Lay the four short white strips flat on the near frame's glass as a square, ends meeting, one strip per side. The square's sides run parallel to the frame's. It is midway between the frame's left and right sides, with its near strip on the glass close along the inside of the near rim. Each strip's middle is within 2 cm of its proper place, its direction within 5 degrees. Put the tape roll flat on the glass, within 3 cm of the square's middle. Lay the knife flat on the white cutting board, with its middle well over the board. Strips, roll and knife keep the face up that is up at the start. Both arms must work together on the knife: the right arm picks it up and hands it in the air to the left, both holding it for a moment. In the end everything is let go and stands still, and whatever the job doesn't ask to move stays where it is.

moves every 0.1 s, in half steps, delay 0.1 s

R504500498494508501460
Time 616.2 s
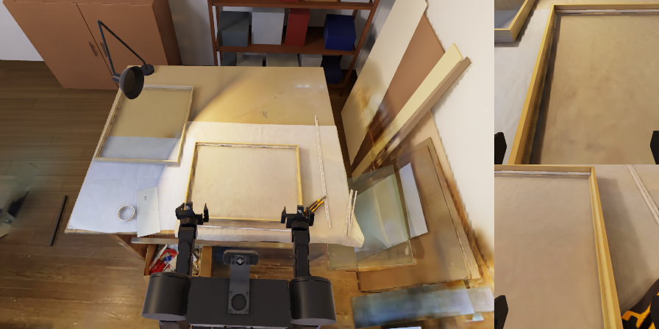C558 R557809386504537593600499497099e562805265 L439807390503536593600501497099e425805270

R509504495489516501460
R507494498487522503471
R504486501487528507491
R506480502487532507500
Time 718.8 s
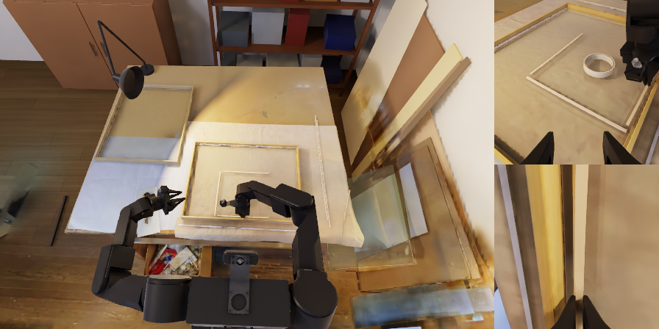C558 R495828381500597474504526597005e551741361 L429786391580535548552500414033e372768296

R500496503
R500496503
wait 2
R502500501
R500502500
R500506500
R502508501
R502512501
R501514498
R500514497
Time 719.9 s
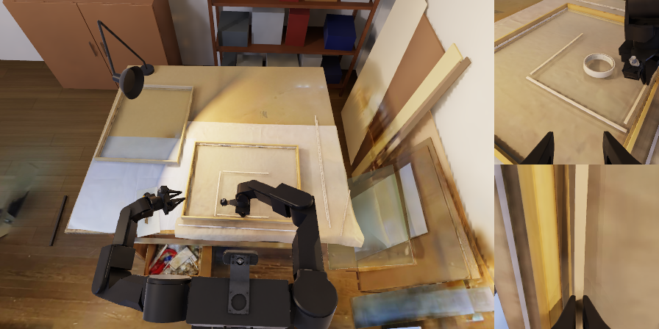C558 R495828382499597475505526597005e551741361 L429786391580535548552500414033e372768296

R498512493
R498510493500498500514
R499508494500498500510
R499508494500498497507
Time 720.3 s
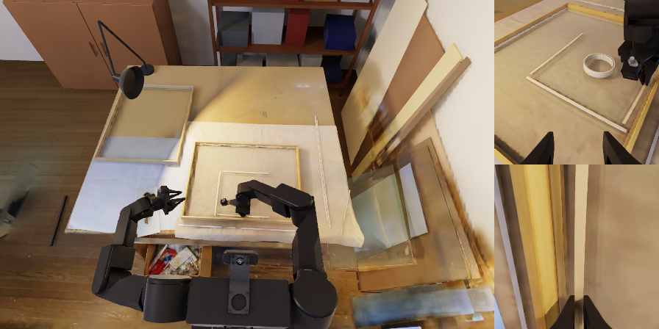C558 R495829382498597475506525597010e551742360 L429786391580535548552500414033e372768296

R501508493
R498508493
R498504496
R500504497
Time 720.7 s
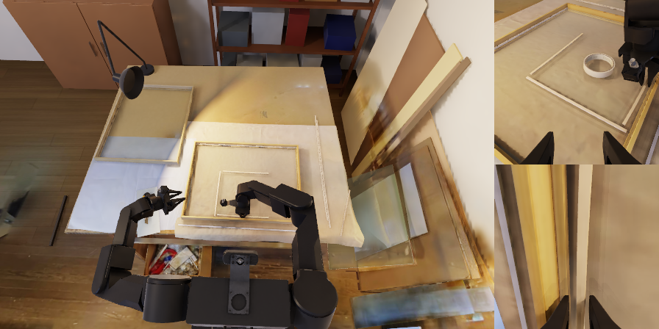C558 R495829382499597475505526597014e551742360 L429786391580535548552500414033e372768296

R500504497
R500488500
R501472506
R515450507
R531434507
R555432511505506504526
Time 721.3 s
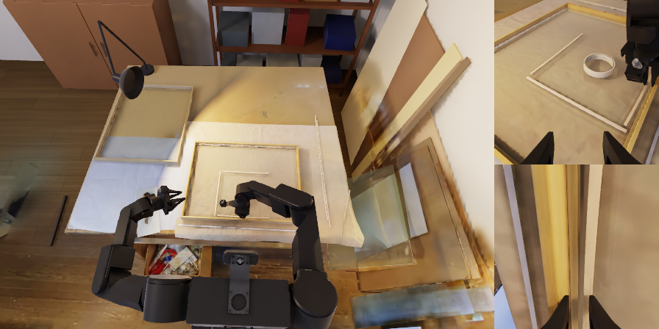C558 R496826380500596473505527596013e553741360 L429786391580535548552500414033e372768296

R569448507505512504526e582446500
R575468493503520503515e587458491
R579480494505526497500
R577486487504530501500
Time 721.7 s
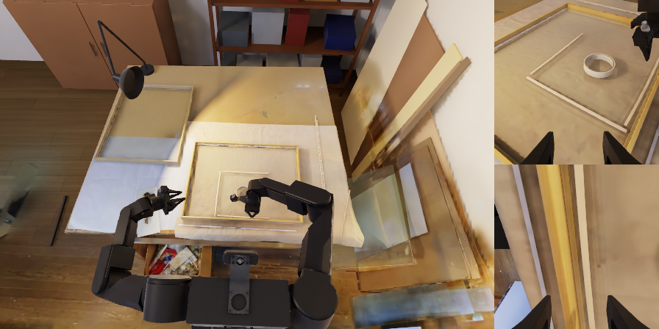C558 R508819381497597476517524596038e568734359 L429786391580535548552500414033e372768296

R575488486504530501500
R574488485503530500500
R568486485504530501500
R567486487504530501500
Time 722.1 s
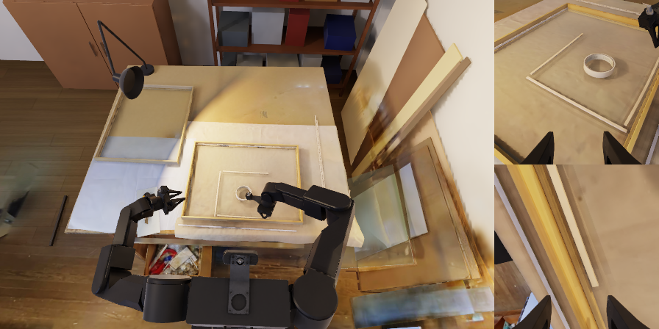C558 R523819380494598481539520590038e584732354 L429786391580535548552500414033e372768296

R571488482504530501500
R572492484503532500500
R570494480502532501500
R569494481502532501500
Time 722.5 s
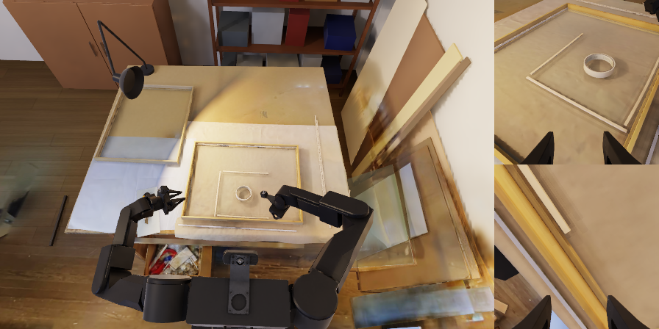C558 R538818379491599487559516579038e597730346 L429786391580535548552500414033e372768296

R569494481502532501500e564504446
R571494482503532500500e561504444
R571494482503532500500
R571492485501532498500
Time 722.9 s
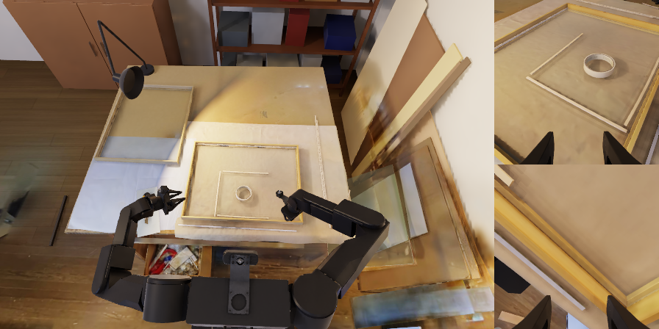C558 R552819376490599491576514563038e608731337 L429786391580535548552500414033e372768296

R571490488501532498500
R571494485501532498500
R572494484501534498500
R572494484503534497500
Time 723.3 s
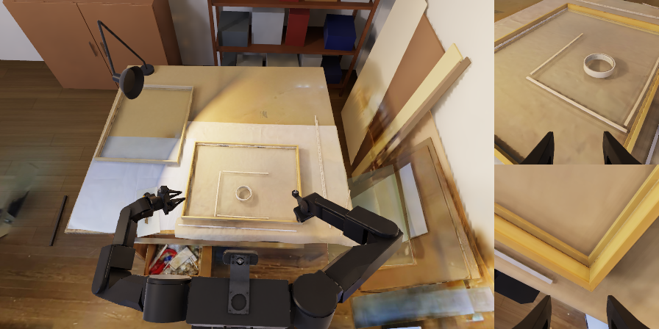C558 R566818374491599495589510544038e616729328 L429786391580535548552500414033e372768296

R571494485503532497500e537500448
R569494484501532498500e534502448
R571494485501534498500
R575492486500534497500
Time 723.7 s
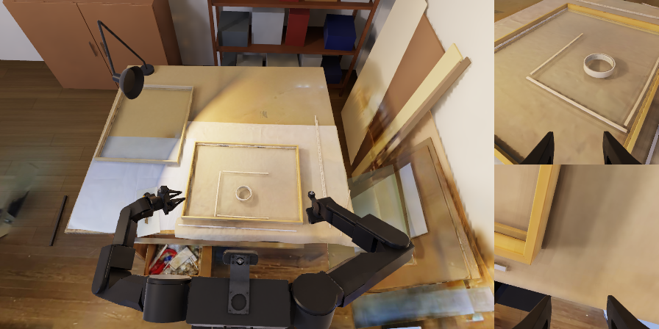C558 R580819372493600498597507523038e622729320 L429786391580535548552500414033e372768296

R576492489501534496500
R576494489501536496500
R581496488501536496500
R586496489501536496500
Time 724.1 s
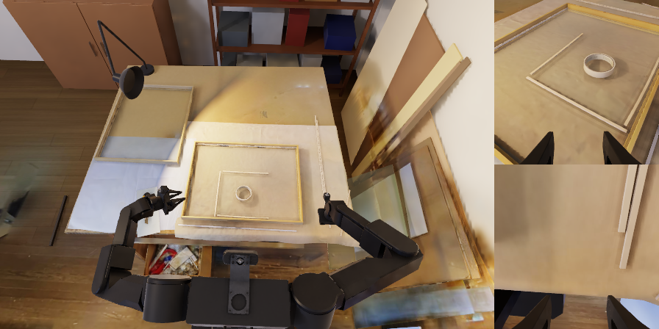C558 R592818369496600500600504501038e625727313 L429786391580535548552500414033e372768296

R587496488499538494500
R587496491499538494500
R579496491500536497500e512502469
R556496494500524497500e510504475
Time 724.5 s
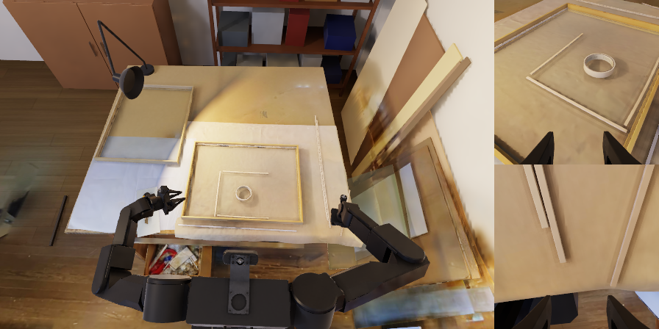C558 R607819368499600500597501477038e628726309 L429786391580535548552500414033e372768296

R538514494501514498500
R527524499501510498500
R524528496498510499500
R511524499
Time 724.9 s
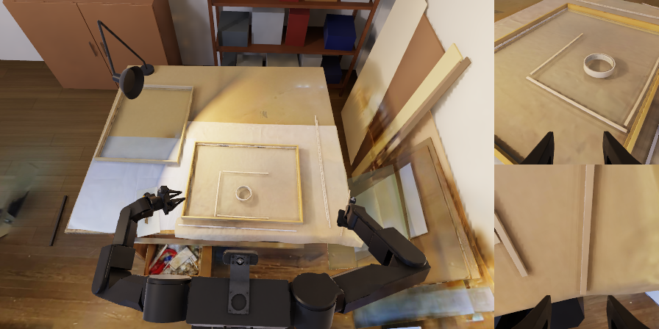C558 R614822366501600500595499468038e628728306 L429786391580535548552500414033e372768296

R499518504
R496516502
R500514503
R499514502
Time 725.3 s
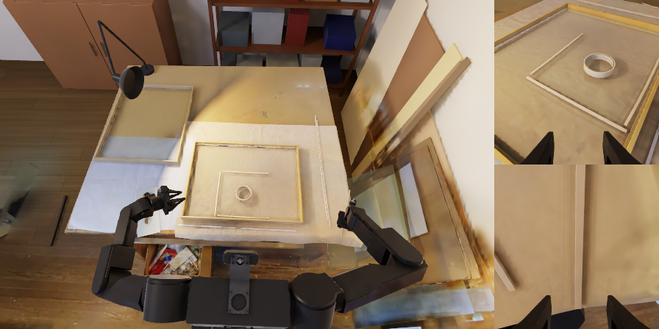C558 R615826366501600500594499467038e628730307 L429786391580535548552500414033e372768296

R499514502
R499514502
R500508500
hold
